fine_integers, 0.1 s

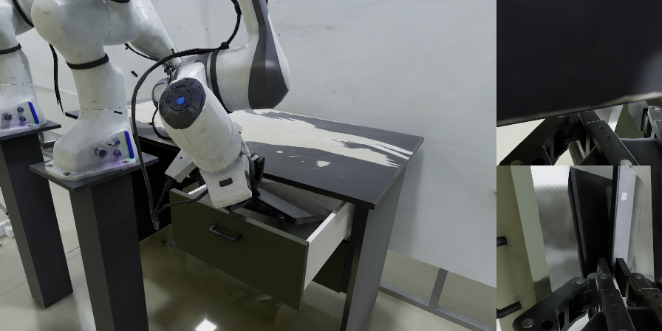R 65 -661 325, 67 11 -73, 74 -12 66, 13. L 112 -496 267, -27 -35 -90, 11 -94 34, 40. Camera -475 -1017 665, 76 52 -39, 57 -82 3
6529,-66079,32499,19020,17662,8575,1273,11236,-49578,26667,27544,835,-4045,4030

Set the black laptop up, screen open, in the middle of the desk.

6529,-66087,32502,19019,17662,8573,441,11228,-49218,27020,27623,741,-3964,4065
